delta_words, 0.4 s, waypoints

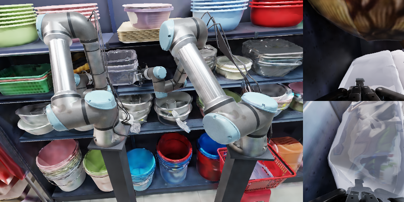R -141 492 1159, -56 34 76, -20 -94 27, 0. L -384 493 1146, 30 35 89, 12 -94 33, 0. Camera 559, -3 53 85, 100 6 0

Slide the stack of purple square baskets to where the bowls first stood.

R right 37 up 24 near 49 tipnear 1 tipright 1 L left 21 up 25 near 61 tipnear 7 ccw 1 tipleft 3 open 1
